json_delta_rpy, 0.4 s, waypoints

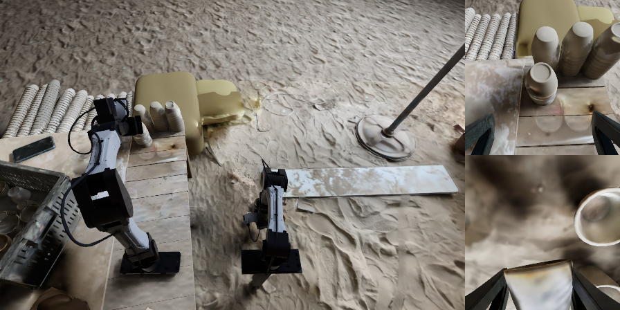R 286 -245 73, -5 1 -100, 99 12 -4, 56. L 459 328 707, 74 10 -67, 13 -99 0, 87. Camera -187 -48 1427, 57 -3 -82, -2 -100 2

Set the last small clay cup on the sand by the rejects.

{"right": {"position": {"x": 14.6, "y": -5.5, "z": -28.7}, "rotation": {"roll": -0.9, "pitch": -1.9, "yaw": -0.5}, "grip": 0.54}, "left": {"position": {"x": 0.3, "y": 0.0, "z": -0.1}}}
